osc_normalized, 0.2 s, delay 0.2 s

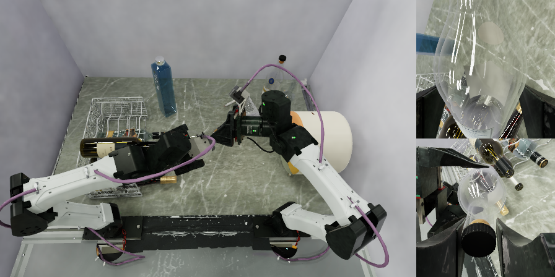R 205 -45 311, 25 93 -27, 79 -36 -50, 31. L 201 53 246, 70 -44 -56, -71 -43 -55, 81. Camera -189 1 931, 52 -4 -85, -1 -100 4

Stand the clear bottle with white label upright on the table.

[0.042, -0.024, 0.085, -0.033, -0.152, 0.003, 1.00, 0.029, -0.102, -0.046, -0.193, -0.024, 0.041, 0.08]
